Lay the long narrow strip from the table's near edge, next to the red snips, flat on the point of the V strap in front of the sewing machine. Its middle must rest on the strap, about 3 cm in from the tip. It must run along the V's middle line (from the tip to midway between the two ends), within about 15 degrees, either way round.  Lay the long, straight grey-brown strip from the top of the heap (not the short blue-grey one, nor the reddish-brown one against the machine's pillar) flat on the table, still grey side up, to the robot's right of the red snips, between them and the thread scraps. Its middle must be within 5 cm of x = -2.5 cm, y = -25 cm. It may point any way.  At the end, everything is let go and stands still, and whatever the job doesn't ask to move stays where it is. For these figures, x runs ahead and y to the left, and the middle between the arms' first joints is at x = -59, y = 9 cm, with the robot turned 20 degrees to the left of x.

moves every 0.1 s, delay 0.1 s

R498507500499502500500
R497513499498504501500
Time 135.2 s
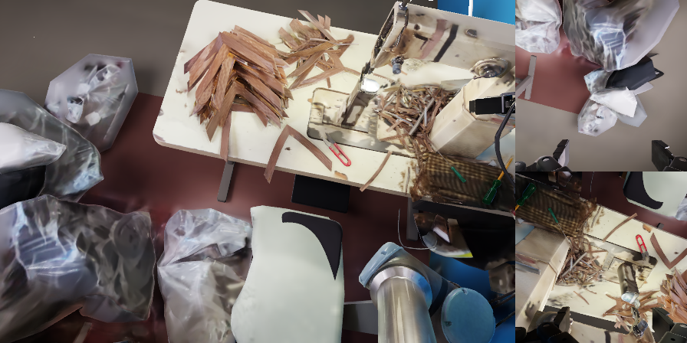C568 R620638336493588546401501485088 L353640297491589545401497485088

R492533498494511502490
R488551497491517503490
R483571496488523504481
R479586495485528505481
R476595494484531505480
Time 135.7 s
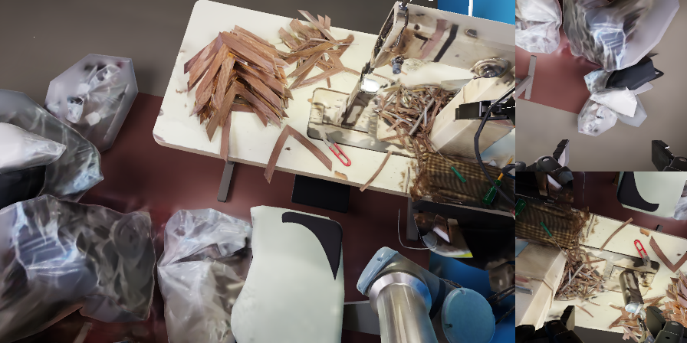C568 R617649336497591541400498497078 L353640297491589545401497485088

R475601494483532505481
R474603493483533505480
R473605493482534505481
R473605493482534505480
R473605492482534505481
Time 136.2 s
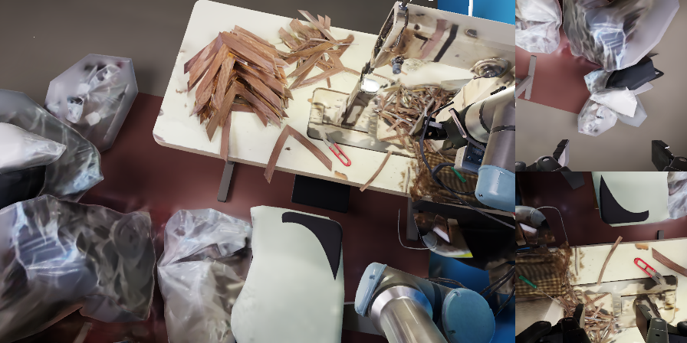C568 R609679335502597524405494531054 L353640297491589545401497485088

R474606492483533505481
R475606492484531505482
R479604493486526504488
R482602494488522504488
R487591495491516502495
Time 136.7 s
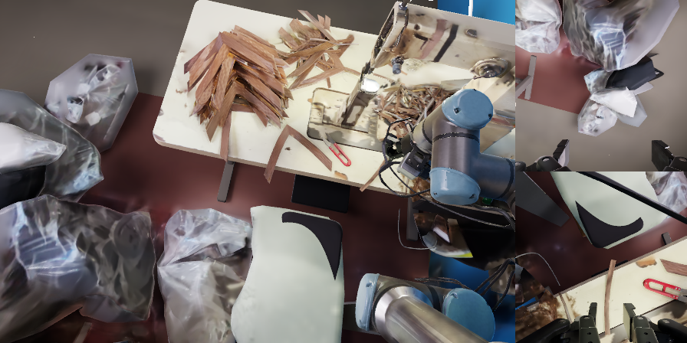C568 R602710333501600506421497561031 L353640297491589545401497485088

R491580496494511502500
R495561497497506501500
R497546498498503501500
R498529498
R499518499
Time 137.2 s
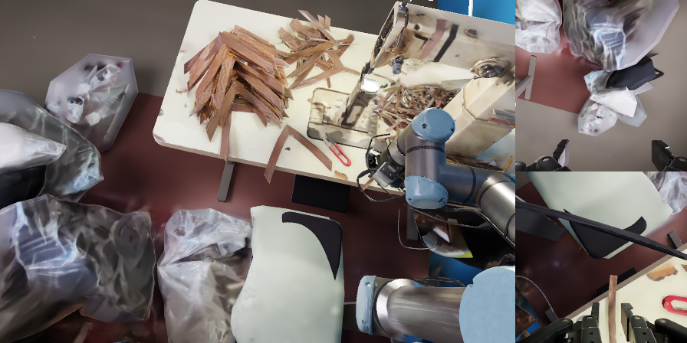C568 R599732332500600500428500569027 L353640297491589545401497485088

R499509499
R499505499
R500502500
R500501500
hold
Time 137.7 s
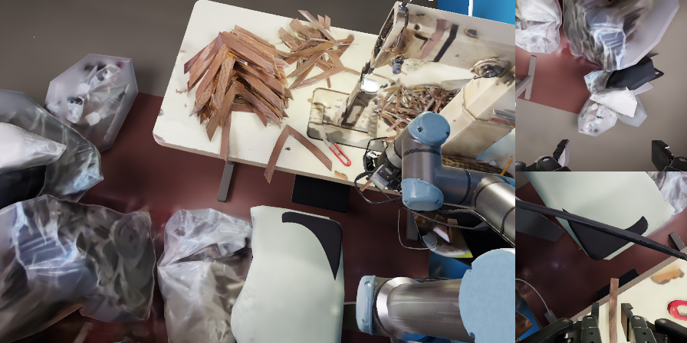C568 R599736332499600500428500570027 L353640297491589545401497485088

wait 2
R499501500
R498501501
R498502501
R497502501
R497502501
R497501502
R497502502
R498502502
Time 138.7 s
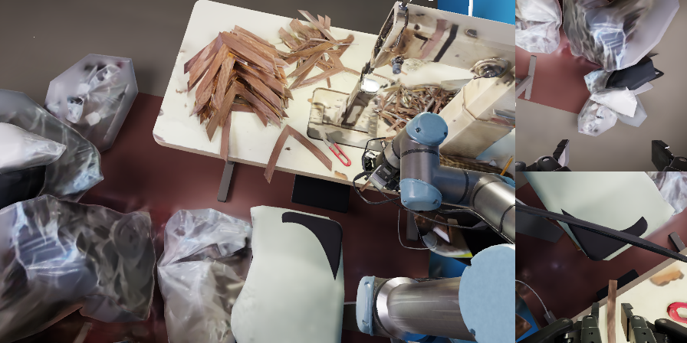C568 R598737332499600500428500570027 L353640297491589545401497485088

R499503502
R499502501
R499503501
R500503501
R500504500
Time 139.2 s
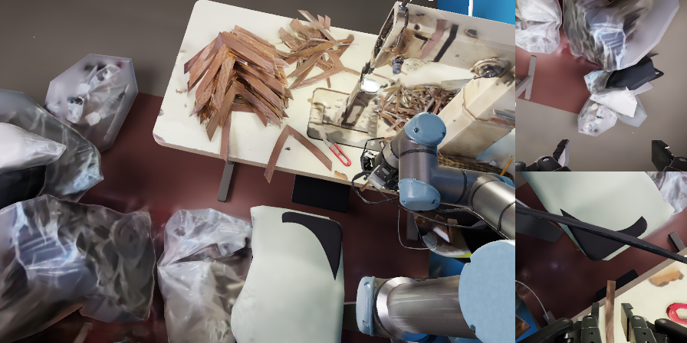C568 R598737332499600500428500570027 L353640297491589545401497485088

R500503500
R500503500
R500503500
R500504500
R500504500
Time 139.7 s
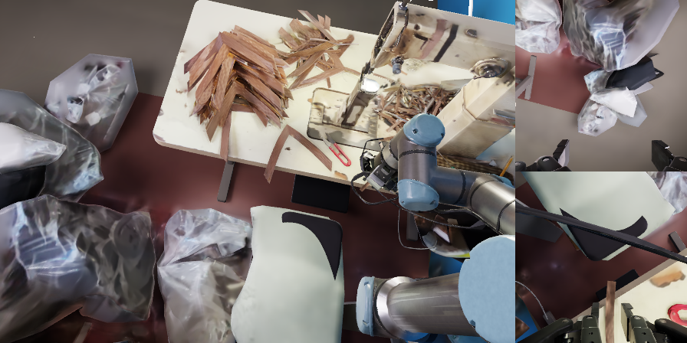C568 R598738332499600500428500570027 L353640297491589545401497485088

R500504500
R500504500
R500504500
R500503500
R500503500
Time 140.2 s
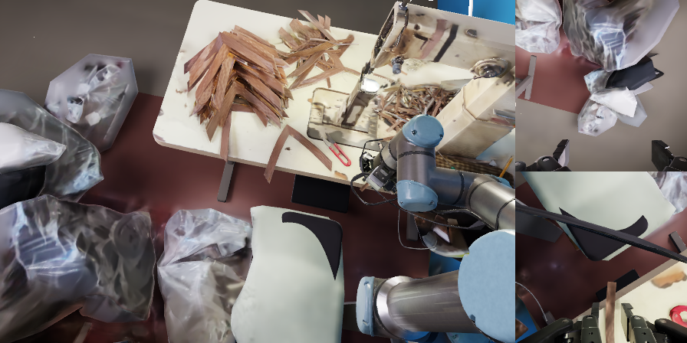C568 R598740332499600500428500570027 L353640297491589545401497485088

R500503500
R500504500
R500504500
R500504500
R500504500
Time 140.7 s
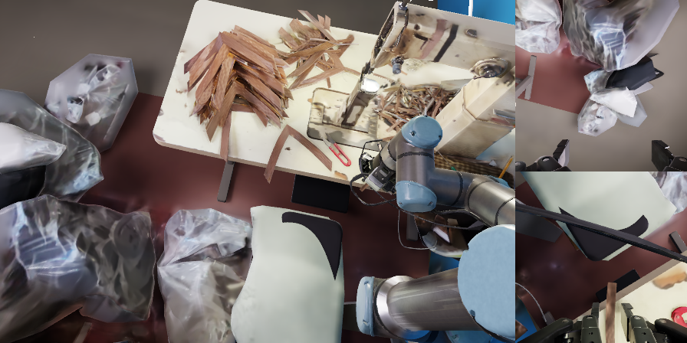C568 R598741332499600500428500570027 L353640297491589545401497485088

R500504500
R500503500
R500503500
R500503500
R500504500
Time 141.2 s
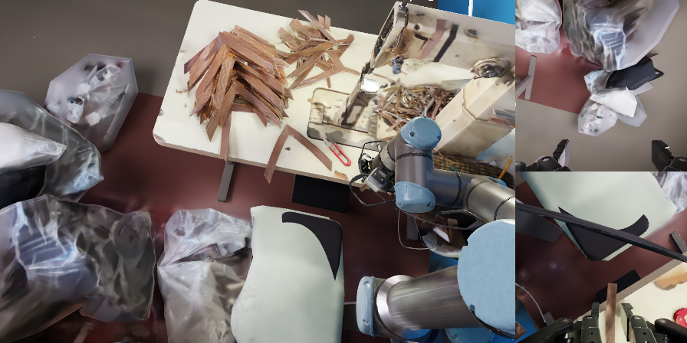C568 R598742332499600500428500570027 L353640297491589545401497485088

R500503500
R500504500
R500504500
R500504500
R500500500
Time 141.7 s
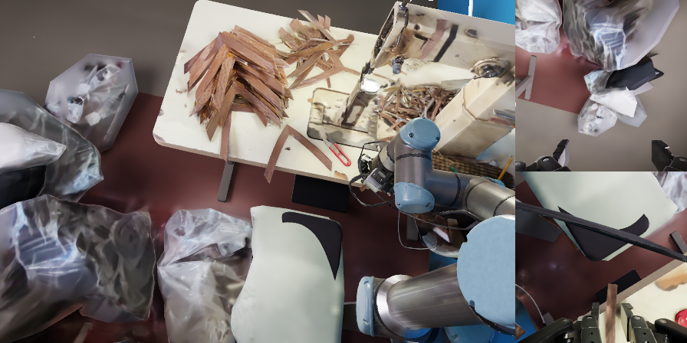C568 R598743332499600500428500570027 L353640297491589545401497485088

hold
R500499500
R500498499
hold
hold
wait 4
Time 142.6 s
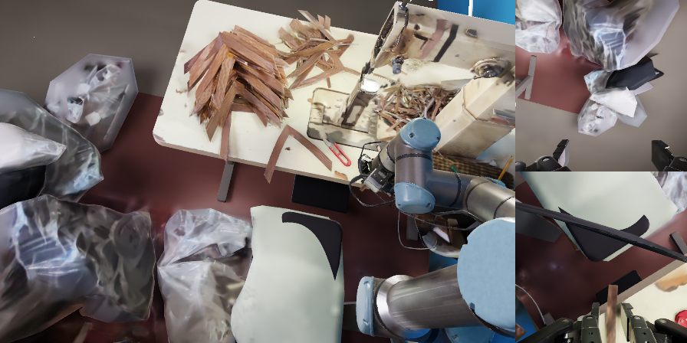C568 R598742332499600500428500570027 L353640297491589545401497485088

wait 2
R500500501500500500474
R500500501500500500474
R500500501500500500474
hold
R500501500500500500489
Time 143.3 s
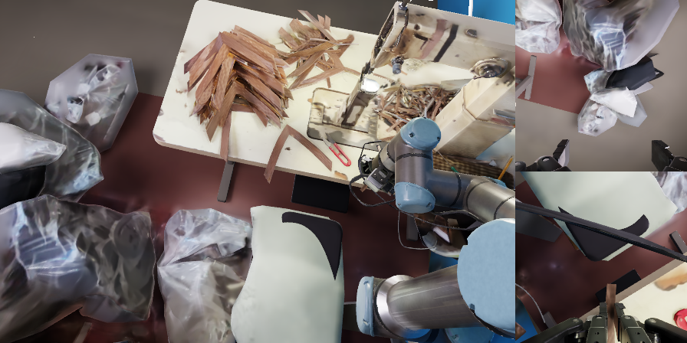C568 R598742332499600500428500570010 L353640297491589545401497485088

R500501499500500500491
R500501499500500500491
R500501499500500500491
R500493499
R499484499
R488471501500495500491
R477458504500489500491
R452464511500478500491
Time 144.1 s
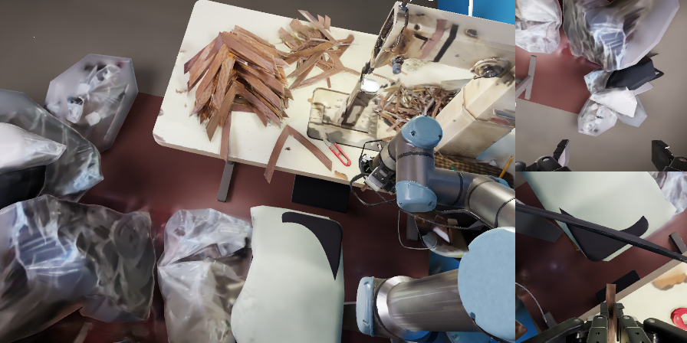C568 R597739332499600500427500569010 L353640297491589545401497485088

R431473517500467500491
R419485534500461500491
R413494549500457500491
R417500562500458500491
R423503571501460500491
